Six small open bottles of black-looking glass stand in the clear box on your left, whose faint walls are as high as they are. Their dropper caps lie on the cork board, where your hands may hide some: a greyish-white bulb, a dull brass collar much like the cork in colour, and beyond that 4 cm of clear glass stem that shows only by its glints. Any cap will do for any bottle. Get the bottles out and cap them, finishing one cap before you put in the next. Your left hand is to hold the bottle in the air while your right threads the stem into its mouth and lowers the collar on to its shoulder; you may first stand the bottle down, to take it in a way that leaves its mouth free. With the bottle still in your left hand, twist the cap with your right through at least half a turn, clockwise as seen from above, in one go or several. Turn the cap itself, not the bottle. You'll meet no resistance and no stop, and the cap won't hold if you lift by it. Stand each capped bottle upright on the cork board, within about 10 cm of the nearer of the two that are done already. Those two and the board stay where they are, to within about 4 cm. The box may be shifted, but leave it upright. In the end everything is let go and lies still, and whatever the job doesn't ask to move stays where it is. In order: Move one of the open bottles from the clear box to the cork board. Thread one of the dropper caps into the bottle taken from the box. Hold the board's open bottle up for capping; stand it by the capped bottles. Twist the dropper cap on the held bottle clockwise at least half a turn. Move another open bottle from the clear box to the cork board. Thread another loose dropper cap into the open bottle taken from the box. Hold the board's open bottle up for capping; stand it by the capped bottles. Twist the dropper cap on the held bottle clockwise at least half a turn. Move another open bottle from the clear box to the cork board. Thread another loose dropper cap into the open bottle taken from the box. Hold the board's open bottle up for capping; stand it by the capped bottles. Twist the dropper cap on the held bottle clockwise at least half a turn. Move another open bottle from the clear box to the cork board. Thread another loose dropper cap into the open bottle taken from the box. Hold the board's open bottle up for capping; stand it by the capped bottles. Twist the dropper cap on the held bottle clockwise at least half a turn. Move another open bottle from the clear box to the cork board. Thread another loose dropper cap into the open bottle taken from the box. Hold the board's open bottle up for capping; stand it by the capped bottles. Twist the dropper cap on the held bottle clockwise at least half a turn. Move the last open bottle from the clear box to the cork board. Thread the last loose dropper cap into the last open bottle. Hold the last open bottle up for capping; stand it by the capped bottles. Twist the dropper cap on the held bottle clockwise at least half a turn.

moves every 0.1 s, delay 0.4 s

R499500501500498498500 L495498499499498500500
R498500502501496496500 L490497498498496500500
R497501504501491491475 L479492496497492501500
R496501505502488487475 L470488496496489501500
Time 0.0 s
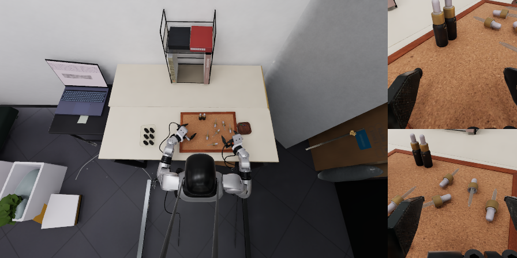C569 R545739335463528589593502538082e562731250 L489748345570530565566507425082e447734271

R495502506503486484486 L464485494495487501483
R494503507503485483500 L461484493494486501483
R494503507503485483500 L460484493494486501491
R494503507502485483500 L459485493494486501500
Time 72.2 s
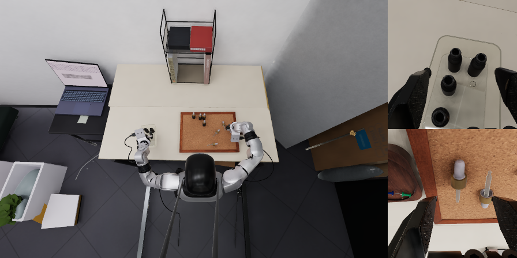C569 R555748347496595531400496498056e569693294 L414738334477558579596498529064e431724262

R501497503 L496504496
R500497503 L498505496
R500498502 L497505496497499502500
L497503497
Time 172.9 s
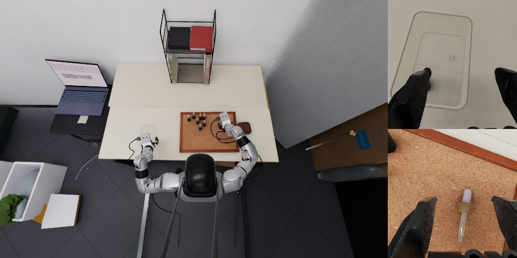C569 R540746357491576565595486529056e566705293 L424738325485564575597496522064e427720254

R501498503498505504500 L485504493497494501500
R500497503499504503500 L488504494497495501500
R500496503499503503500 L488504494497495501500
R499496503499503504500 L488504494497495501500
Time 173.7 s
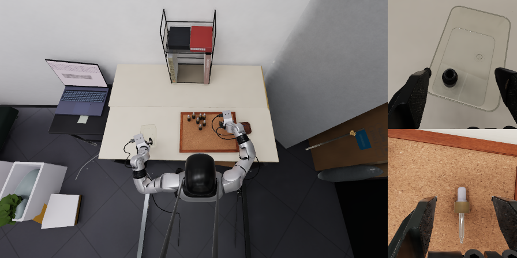C569 R543748359495580560599496514056e564705295 L415739322474567569593498537064e427719253

R500495502 L496503496
R502496502 L496503496
R499497501 L496503496
R499498501 L497502497
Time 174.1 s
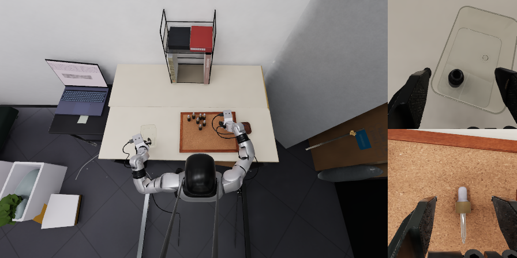C569 R542748359494581558599499512056e563705295 L413739322471567568592499540064e427719253

R499498501 L498501498
L498501499
hold
hold
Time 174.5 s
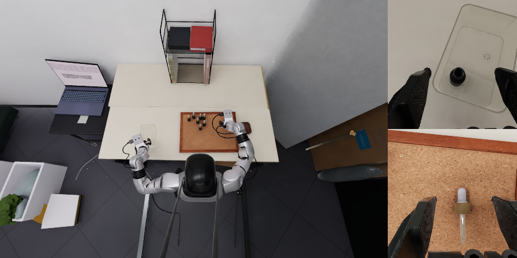C569 R543747359494581558599499512056e563706295 L412739321471568567591499541064e426719253

hold
hold
R499502500498500498500 L500503501
R500504499496500497500 L499505503500501501500
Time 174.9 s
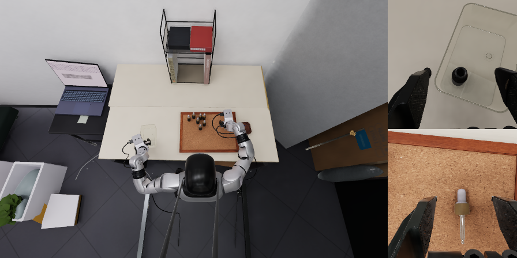C569 R543747359494581559599499512056e562705296 L412739321470568567591500541064e426719253

R502510497489500493476 L497510506500501501468
R505516495484501489476 L497514508500500501468
R506520494483501488487 L497518507500500500481
R512524493484502488500 L498519506
R512524494489502491500 L498517504
R512522496493502494500 L499516503
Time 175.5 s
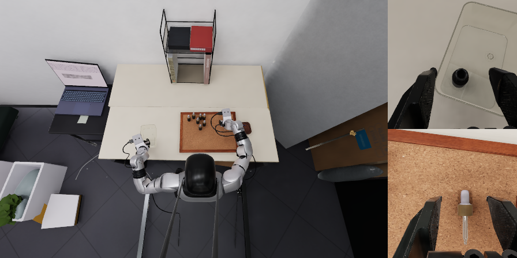C569 R541747360496584554599496514040e559704298 L411741322470568567591500540044e427719253

R510518498497502497500 L499511502
R507512500499501497500 L500507501
R506507500 L500504500500500500466
R505506499 L501502500500500500466
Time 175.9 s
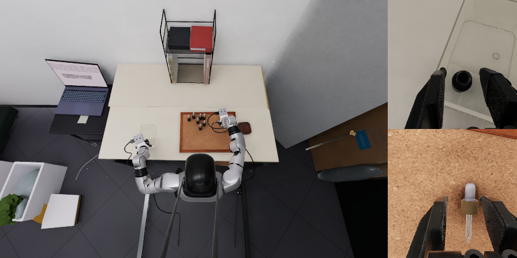C569 R541754358504592540598489515033e550699304 L411747324470568567591500540034e428721254

R505504499 L501501500500500500480
R505503499 L502500500499500500481
R504503499500501499467 L502491500501500501481
R504503499500501499467 L503483500503501501481
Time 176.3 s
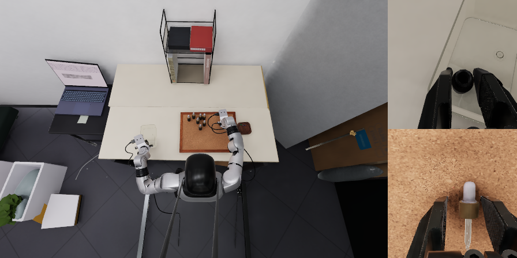C569 R542757358506592538598488515033e548700304 L410749324470568567591500541021e428721253

R503500499500500499481 L503468501508501502490
R502499499499500499482 L502458502511501504486
R501499499499500500482 L502463502510501504486
R500490499 L508469503508504503486
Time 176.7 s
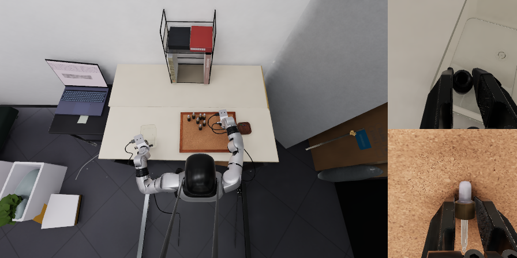C569 R542758358506592538598487514019e548700304 L410748324468568567591502541017e428721253

R499481499 L513473505507507503490
R496474499503497503490 L526481509505514502490
R492473498504495506490 L536490512503519501490
R491482498504495506490 L528496508501515500490
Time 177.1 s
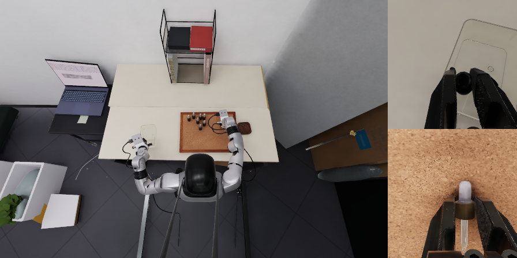C569 R543757358507592538598486514019e549700304 L410737324467559573591501541015e428720252

R489487497504494507490 L530499509500516500490
R490488497506493508490 L534498511501518500490
R492489499505495507490 L527499509501514501490
R489488499505494508490 L528499509500515501490
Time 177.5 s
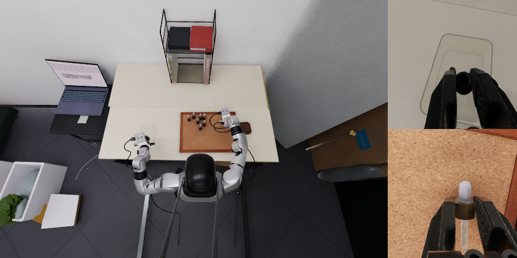C569 R544750358505591541598488515019e553699303 L418732327478555581596501526015e427719253

R490486499506493509490 L533498511501518501490
R492489499505494508490 L526498509501514501490
R490488499506494508490 L528499509501515500490
R490487498507494509490 L533498511501518500490
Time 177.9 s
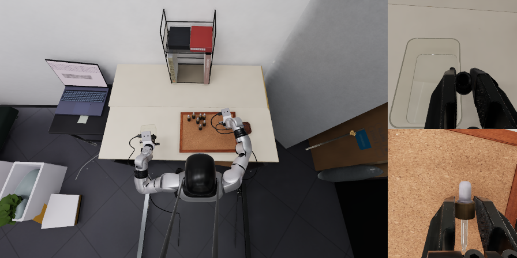C569 R543747357497589545598493521019e559700300 L428732329493555583600500508015e426718254

R493488499506495507490 L526498509501514500490
R490486499506494508490 L527501508500514500490
R490485499507493510490 L533501509500517500490
R494487500506495508490 L525500507500513501490
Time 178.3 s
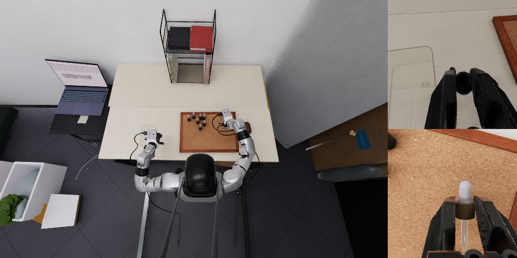C569 R541744356487586550596498527019e562700297 L439731332509555583599500489015e425717257

R493486500507495508490 L526505504500514501490
R493485499507494508490 L531509502500518500490
R496487500506496506490 L524505503501514500490
R494486500507495507490 L525506501501514500490
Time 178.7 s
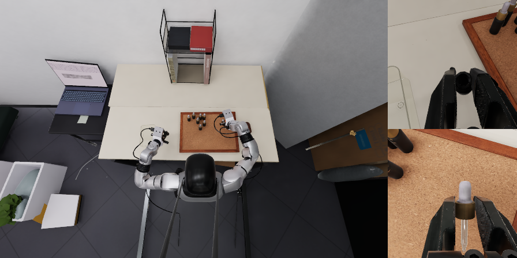C569 R539741355477581553594505534019e567700294 L449731335526554580595500469015e425715261

R494485499507494508490 L531508500501517500490
R496487500506495507490 L525506501502514500490
R495485500507495507490 L526508501500513501490
R496485499508494508490 L532509500499515502490
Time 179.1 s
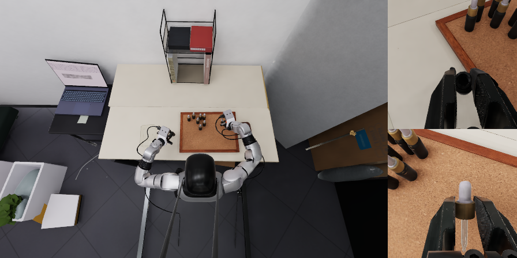C569 R537737354467576556591509540019e570700291 L459734335540555573588500452015e425715264

R497485500507495507490 L530508500499513502490
R494482500508494509490 L529513499495509505490
R494480499509493510490 L532516499491505508490
R496482499509494509490 L529515499491504509490
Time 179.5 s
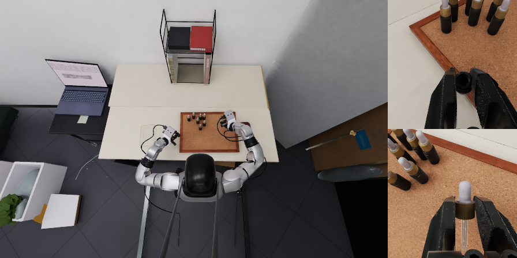C569 R536734352458570558587514547019e572700288 L468737334552555565578500437015e426715267

R495481499509494509490 L518520494491502506490
R495481499509494509490 L508519496494500504490
R495481498510493509490 L505513499497500502490
R494481497510493509490 L503508501
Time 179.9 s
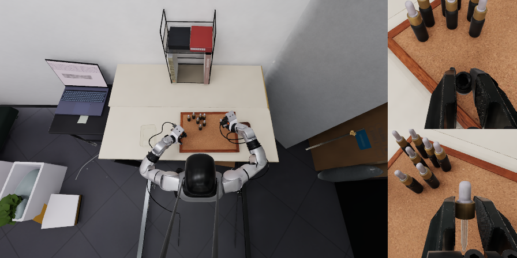C569 R534730351447561559582518555019e574700285 L479740335555562556570502429015e429716276

R493483496510493510490 L501505502501500500527
R492483495510493510490 L500504501500500500527
R492484495510493510490 L500504500501502499521
R491484495510493510490 L501503501503504497500
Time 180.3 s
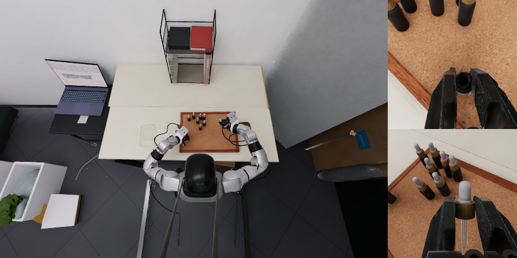C569 R532726350437550559575521563019e576701282 L483746333553568551569500428015e432718280

R491485495510493510490 L502504502507508493500
R491485494509493509490 L503505503509511490500
R491485493509493509490 L502506503511513488500
R492485493509493510490 L503505504513514487500
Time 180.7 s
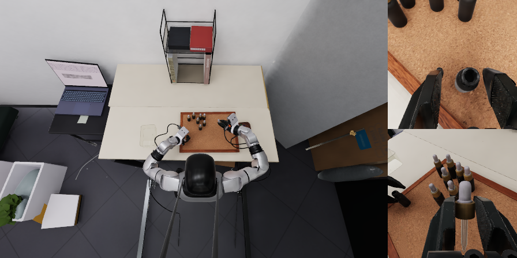C569 R529723347427537557567522571019e577703279 L482748332554568550569499427040e432719278

R492486493509493510490 L502506503513514487500
R493486494510493510490 L502506503513514487500
R494487494509494509490 L502504502510512490500
R495487494509494509490 L501503501508509493500
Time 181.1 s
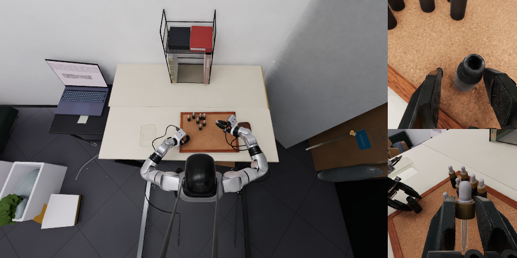C569 R525720345418524552557522579019e577706278 L482752332567557548560496420040e430719273

R495487494509494510490 L501500501505505496500
R495488494509494510490 L502497502504503497500
R495489494508495510490 L503496502502501499460
R495489493508495509490 L504496502502501499460
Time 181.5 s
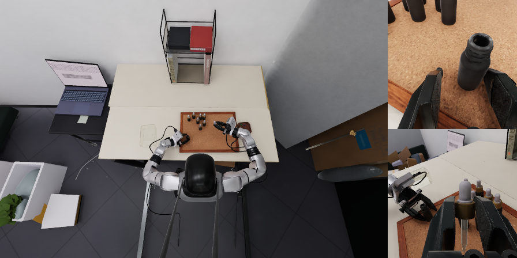C569 R521717342411510545546519586019e576709278 L482756332581541543548498412040e432723271

R495489493508494509490 L504496502501501499474
R495489493508494509490 L504496502501501499479
R495489494508494509490 L503493502501501499479
R495489493508494509490 L503491501501501500479
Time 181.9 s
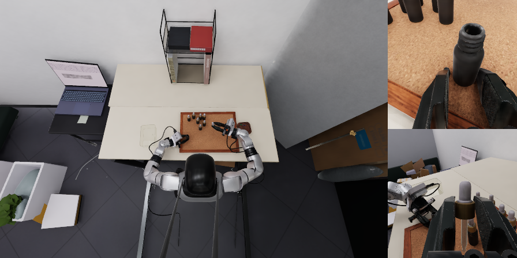C569 R518714339407497537537516592019e574713278 L482756332583538542545500411024e433724271

R495490493508494510490 L507482500501506500490
R495491493508494510490 L511473500501510499490
R494491493508494509490 L518467500500516498490
R494491493508494508490 L523467498499519499490
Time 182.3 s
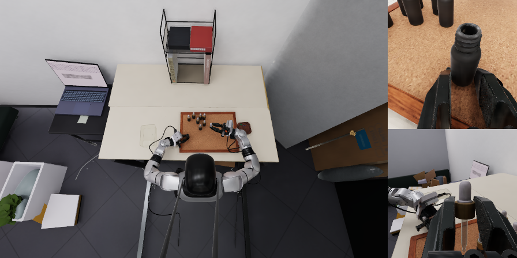C569 R515711336405484528527511596019e571716279 L482756332583538541544500410022e433723272

R490493494506495507490 L527473498498520499490
R488495497504497506490 L526481497497518499490
R490496498503498504490 L520489498497514499490
R490498500 L516493499498511500490
